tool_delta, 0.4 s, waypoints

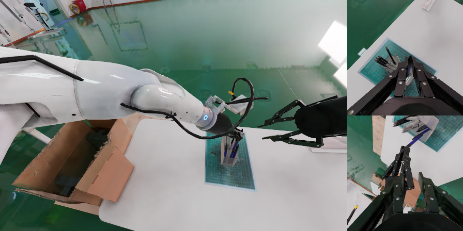R 235 369 226, -54 79 30, 17 45 -88, 31. L 201 464 283, 64 74 21, 40 -9 -91, 9. Camera 707, -9 75 65, 99 12 0

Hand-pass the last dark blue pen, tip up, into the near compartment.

R500501500500500500501 L491495502499501499491
